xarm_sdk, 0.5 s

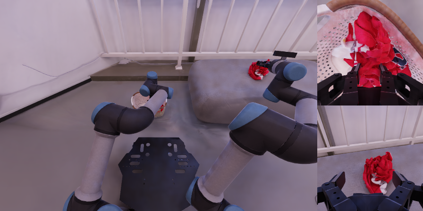R 751 -618 538, 90 -24 -38, -26 -97 0, 85. L 804 104 132, -1 0 -100, -84 55 0, 31. Camera -42 44 1002, 69 1 -73, 1 -100 -1
right.set_servo_cartesian([751.1, -618.3, 538.0, 179.9, -67.9, -14.8])
right.set_gripper_position(848)
left.set_servo_cartesian([804.5, 103.6, 131.5, 179.7, -0.2, -123.4])
left.set_gripper_position(305)

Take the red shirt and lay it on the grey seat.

right.set_servo_cartesian([694.4, -479.1, 518.3, 180.3, -68.5, -1.4])
right.set_gripper_position(847)
left.set_servo_cartesian([809.1, 116.8, 251.7, 179.8, -0.2, -123.4])
left.set_gripper_position(3)
